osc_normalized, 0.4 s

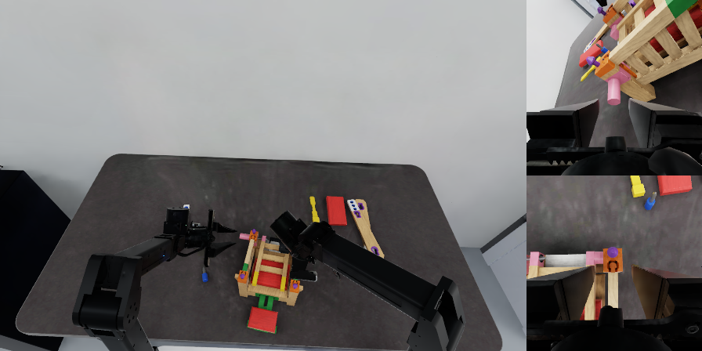R 335 -67 141, 49 -9 -87, -16 -99 1, 40. L 368 139 98, 28 -88 -37, -71 7 -70, 33. Camera -55 41 886, 66 1 -75, 4 -100 2

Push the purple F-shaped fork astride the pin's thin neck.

[-0.140, -0.201, 0.000, -0.005, 0.040, -0.304, 0.06, 0.043, 0.221, 0.159, 0.246, -0.082, 0.180, 0.23]
